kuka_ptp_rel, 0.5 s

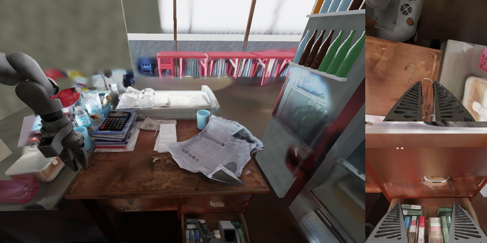R joints -107 2 -18 -131 -9 -24 -13, 328 -117 -135, 78 1 -62, 1 -100 0, 119. L joints -80 53 160 -74 30 -64 -22, 463 443 55, -1 -1 -100, -20 98 -1, 28. Base. Camera 43 25 551, 84 -1 -54, -1 -100 1

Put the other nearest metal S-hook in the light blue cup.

L: PTP_REL {A1 -2.19, A2 -3.15, A3 9.72, A4 11.17, A5 -53.99, A6 8.78, A7 -35.15}
L: GRIP(26.7)
